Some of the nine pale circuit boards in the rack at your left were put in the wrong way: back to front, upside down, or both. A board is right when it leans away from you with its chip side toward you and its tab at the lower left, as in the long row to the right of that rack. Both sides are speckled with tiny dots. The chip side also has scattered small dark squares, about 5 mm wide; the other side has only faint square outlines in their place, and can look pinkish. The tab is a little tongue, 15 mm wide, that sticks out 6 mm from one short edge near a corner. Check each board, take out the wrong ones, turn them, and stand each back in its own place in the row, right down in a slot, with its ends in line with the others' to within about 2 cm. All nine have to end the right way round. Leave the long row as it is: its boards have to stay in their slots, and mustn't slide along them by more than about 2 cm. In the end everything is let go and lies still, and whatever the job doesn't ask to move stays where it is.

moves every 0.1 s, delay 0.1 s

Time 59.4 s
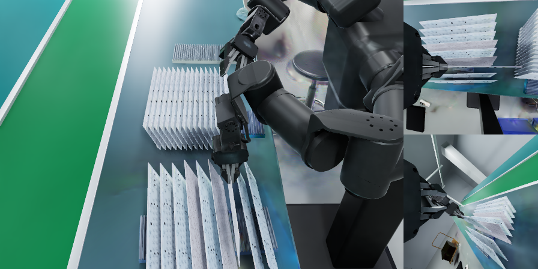C542 R516648473464529411581556485029e568633600 L517689414512599502599488507003e563612360

L499530500500498489498
L500531500500499490498
L499533500501500490498
L500534499501500489499e486520510
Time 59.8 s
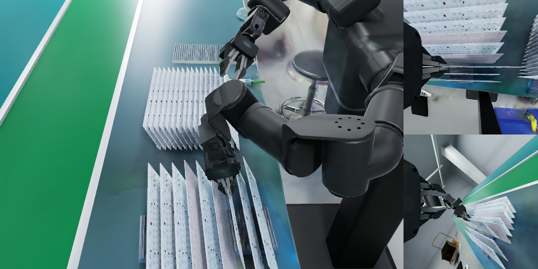C542 R516648473464529411581556485029e568633600 L516699415524597502597475508003e557616363

L500520499500499494498e492515506
L502516501500500497499
L502514502501500498499
L503516501500500497498
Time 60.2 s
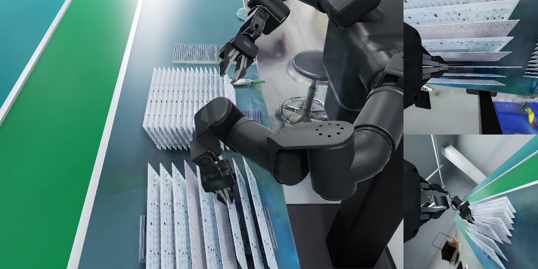C542 R516648473464529411581556485029e568633600 L517708414533594503594467508003e554621366

L503514500
L502511501500500498498
L502509500
L501506501
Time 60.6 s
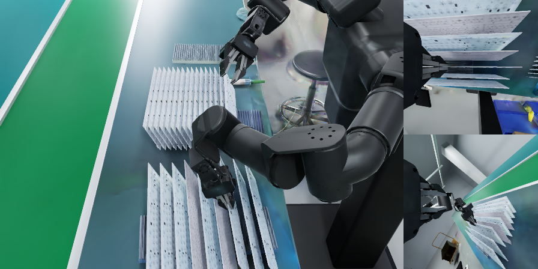C542 R516648473464529411581556485029e568633600 L518714414536593503593464509003e552624367

L502505501
L502504501
L502503500
L501503500
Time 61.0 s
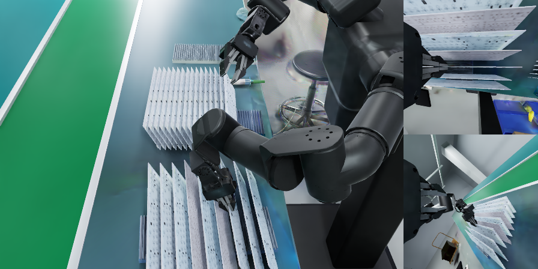C542 R516648473464529411581556485029e568633600 L518715414536593503593464509003e552625367

L501504501
L501503501
L501502501
hold
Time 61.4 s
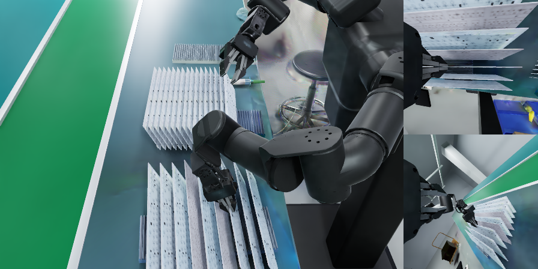C542 R516648473464529411581556485029e568633600 L519717414536593503593464509003e552625367

hold
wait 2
L501501500
L501502500
L502502500
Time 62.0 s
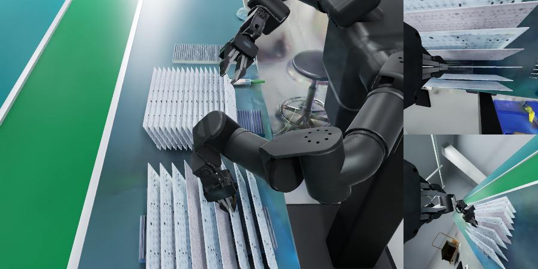C542 R516648473464529411581556485029e568633600 L519717415536593503593464509003e552626367

L501502500
L501502500
hold
hold
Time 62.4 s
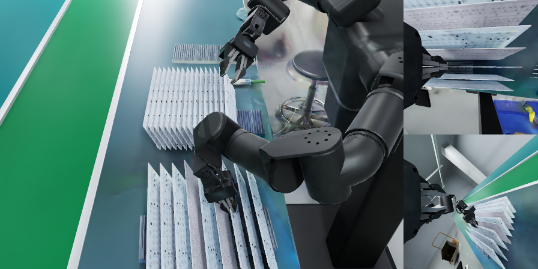C542 R516648473464529411581556485029e568633600 L519718415536593503593464509003e552626367

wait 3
L501501500
L501502500
L501502500
L501502500
L501502500
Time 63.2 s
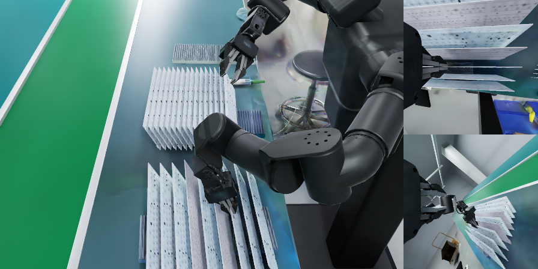C542 R516648473464529411581556485029e568633600 L520719414536593503593464509003e552626367

L501503500
L501503500
L502503500
L501502500
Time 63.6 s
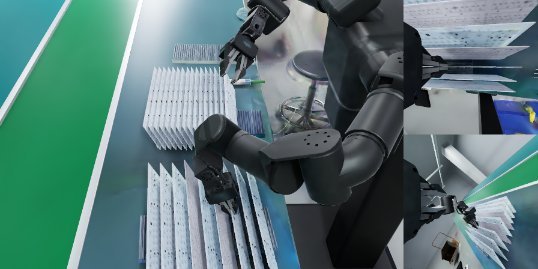C542 R516648473464529411581556485029e568633600 L520720414536593503593464509003e552627367

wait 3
L501502501
L501504501
L501503500500501500514
L501501500500501500508
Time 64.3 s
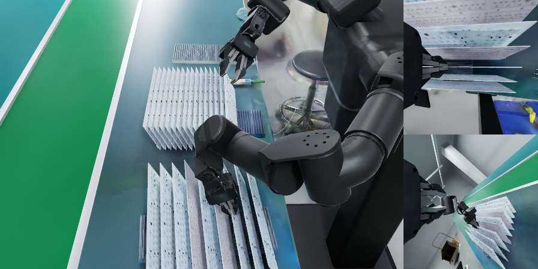C542 R516648473464529411581556485029e568633600 L520720415536593503593464508004e552627367

L495490499500501499513
L489478498500500499507
L478467498500500501509
L473462498500500501505
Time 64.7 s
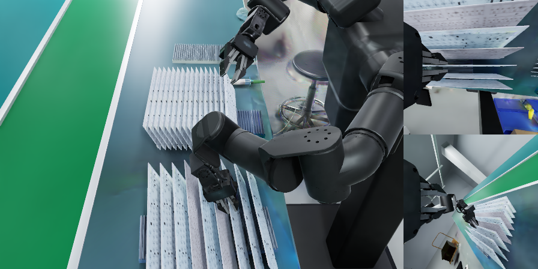C542 R516648473464529411581556485029e568633600 L517713414538592503592462508018e551624368

L475478498
L481495499
L488504499
L491504499
